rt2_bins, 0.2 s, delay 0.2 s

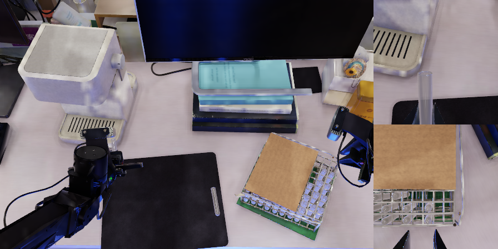R 378 -306 161, 17 41 -90, 91 -42 -2, 19. L 417 214 97, 81 -4 -59, 3 -99 11, 10. Camera 3 -1 866, 54 4 -84, 2 -100 -4

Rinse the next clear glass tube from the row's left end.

0 128 128 128 128 128 128 202 142 149 130 129 113 128 242
